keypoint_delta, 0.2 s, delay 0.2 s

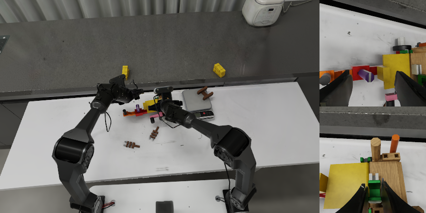R 0 813 533, -19 72 67, 97 5 22, 14. L -143 772 532, 24 86 44, 94 -32 12, 49. Camera 933, -1 85 53, 100 2 0

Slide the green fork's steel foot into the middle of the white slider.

R498500504514501504487500497 L500500500504498500496501499
